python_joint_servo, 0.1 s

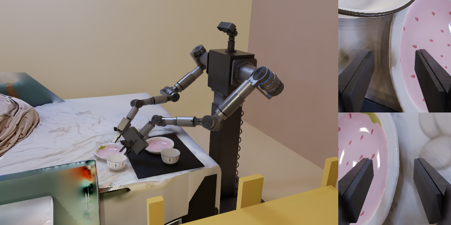R joints 145 -93 -102 -35 23 46 32, 755 -135 49, 65 29 -70, -25 -79 -56, 31. L joints -129 -104 147 -46 3 45 -104, 738 48 47, 64 -23 -73, 42 -69 59, 30. Camera 1038 1674 905, -32 -88 -34, -94 35 0
right.servo_j([2.531, -1.628, -1.785, -0.617, 0.395, 0.809, 0.551])
right.gripper.move(0.031)
left.servo_j([-2.249, -1.809, 2.570, -0.798, 0.053, 0.780, -1.809])
left.gripper.move(0.030)

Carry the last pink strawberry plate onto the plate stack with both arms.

right.servo_j([2.536, -1.632, -1.785, -0.589, 0.403, 0.784, 0.541])
left.servo_j([-2.253, -1.819, 2.568, -0.767, 0.059, 0.759, -1.814])
